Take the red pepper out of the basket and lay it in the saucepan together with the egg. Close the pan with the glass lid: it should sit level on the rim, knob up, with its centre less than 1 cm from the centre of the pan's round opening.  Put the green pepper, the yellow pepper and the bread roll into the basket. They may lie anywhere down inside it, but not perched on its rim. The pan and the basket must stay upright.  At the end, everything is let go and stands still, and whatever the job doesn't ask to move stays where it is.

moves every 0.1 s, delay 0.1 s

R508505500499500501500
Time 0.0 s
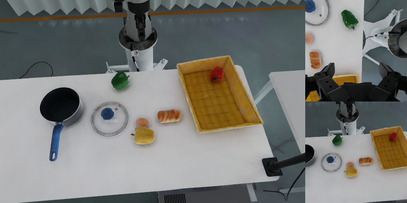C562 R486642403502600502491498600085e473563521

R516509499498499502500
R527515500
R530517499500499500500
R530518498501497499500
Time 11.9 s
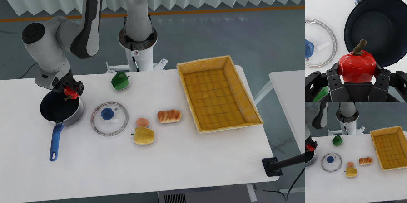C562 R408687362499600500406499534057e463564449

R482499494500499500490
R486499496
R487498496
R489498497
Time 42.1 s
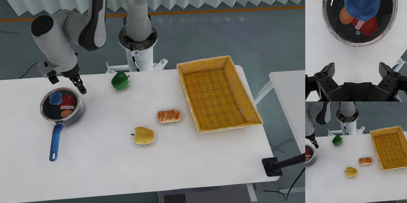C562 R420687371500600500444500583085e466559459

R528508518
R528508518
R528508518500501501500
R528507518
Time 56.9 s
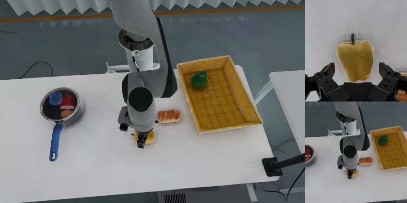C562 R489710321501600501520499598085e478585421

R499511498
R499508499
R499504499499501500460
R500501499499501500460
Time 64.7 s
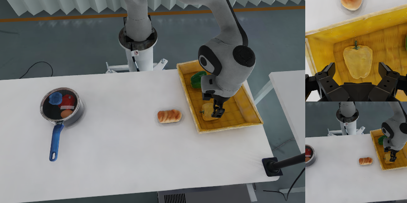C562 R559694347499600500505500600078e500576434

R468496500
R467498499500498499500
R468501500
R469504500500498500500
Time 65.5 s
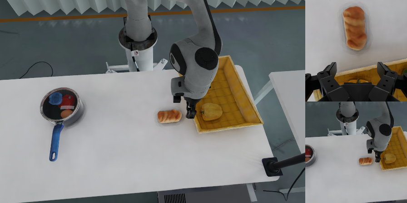C562 R531696346500600500500500600078e491570437

R478509500500497500500
R483508499500497499500
R485508500500497500500
R488507499500497500500
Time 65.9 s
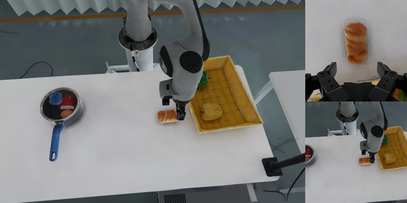C562 R523699346500600500496500600078e488570437

R491507499
R493506499500498499500
R493505499500497499500
R494505500
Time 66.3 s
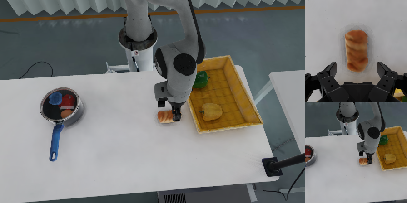C562 R520701346500600500493500600078e487571436

R496505500501498500500
R497505500
R496504499
R495503499
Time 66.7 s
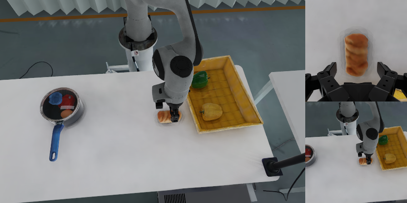C562 R517703346500600501491499600078e486571435

R495504499
R497503500
R499502500
hold
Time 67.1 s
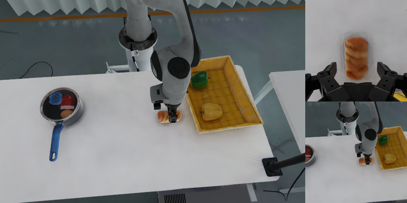C562 R516704346500600501491499600078e486572434

hold
R501506500500499499500
R501513500
R500520500
R500522499
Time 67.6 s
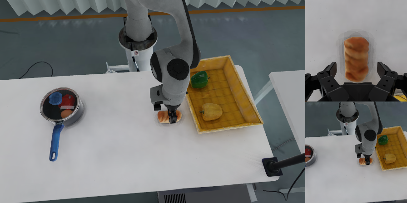C562 R516709346501600501490499600078e486573433

R500517498
R500514499
R500509499
R500506499
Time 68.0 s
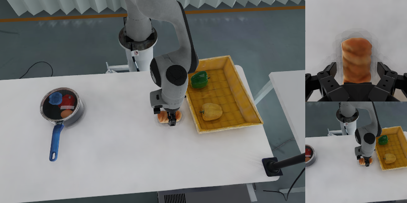C562 R516715346501600501490499599078e487576429

R500503499499500501460
R500501499499500501460
R500501500500500500460
R499501500500500500460
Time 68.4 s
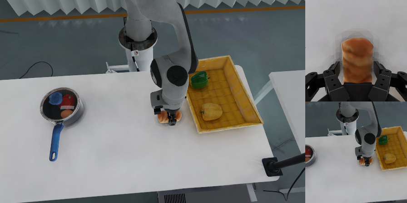C562 R517716346500600500490500599055e487577429

R499501500500500500460
R500501501500500500460
R500493501500500500460
R500485500500500500460
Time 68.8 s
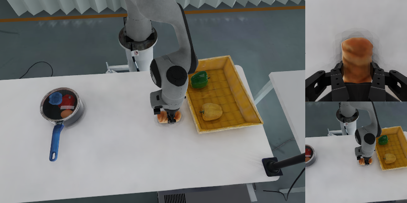C562 R516715345500600500490500599046e487576430

R500472501
R501465501
R500472502
R500482502
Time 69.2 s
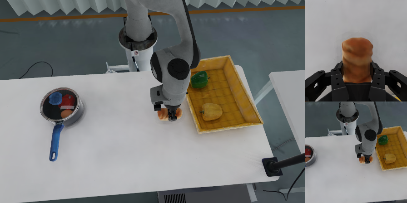C562 R516703345500600500490500599046e486572434

R500495502
hold
hold
hold
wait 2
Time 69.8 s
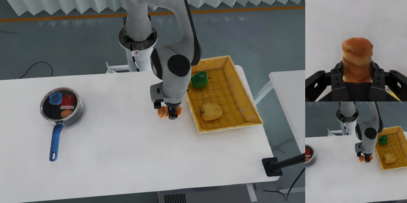C562 R516702346500600500490500599046e486571436

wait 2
R501491500
R501481500
R509472504500499500490
R517470508
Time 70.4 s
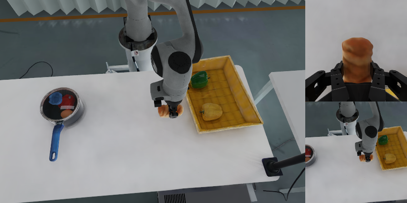C562 R517695346500600500489500599046e486568439

R527481512501498500490
R529489513
R530498512500498500490
R529500512
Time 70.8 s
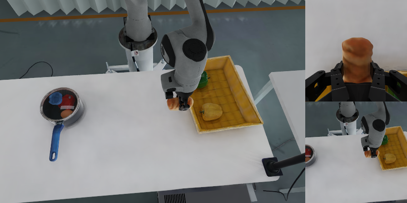C562 R529690351501600501486499599046e488566444

R529502512499498500490
R530504512499497501490
R530505512500497501490
R530506512500497500490
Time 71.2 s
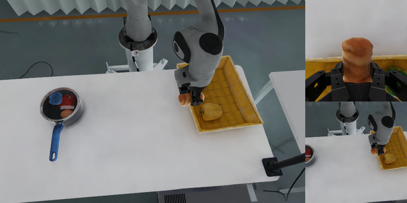C562 R542690357500600501482499598046e492566444

R530506510500497500490
R530506510499497500490
R531506511499497501490
R531506511500497501490
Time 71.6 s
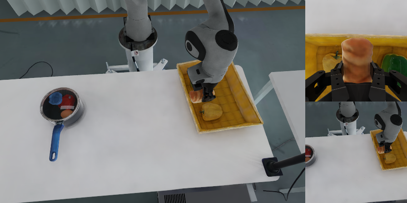C562 R555693363501600501476499597046e496568443

R530507510500497500490
R530509510500498500490
R528512510499498500490
R528514510499498501490
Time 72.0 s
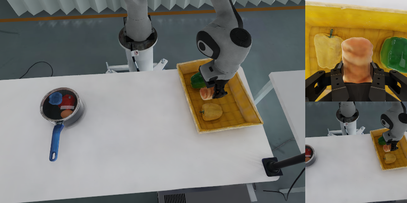C562 R567696368501600501472499596046e500570442

R523515507499498500490
R519516505
R512515502500499500490
R510515502
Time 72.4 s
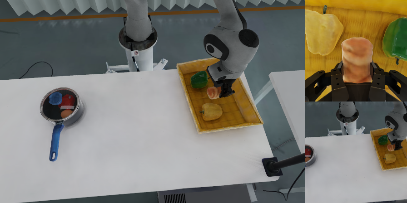C562 R575702371501600501470499595046e504573439

R507513500
R505513500
R503511499
R503510498
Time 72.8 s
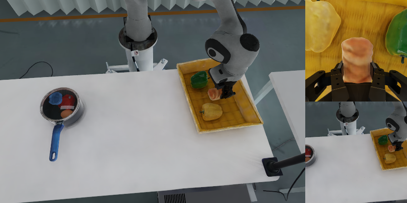C562 R577707372500600501469499595046e506576437

R502508498
R501507498
R501507499
R501508498
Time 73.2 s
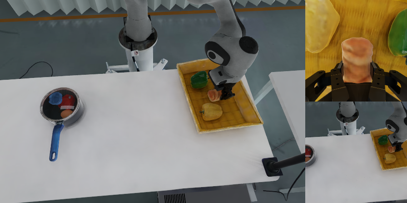C562 R577709372500600501470499595046e507577436

R501508498
R501507498
R501504498499499500524
R501502499499499500524
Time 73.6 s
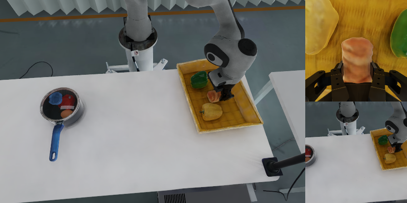C562 R578711372501600501469499595046e508578435

R500502499499500500524
R500502499499500501517
R500502499499500501507
hold
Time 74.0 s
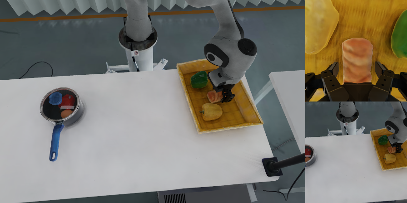C562 R578712372500600500469500595070e508579435

hold
hold
hold
hold
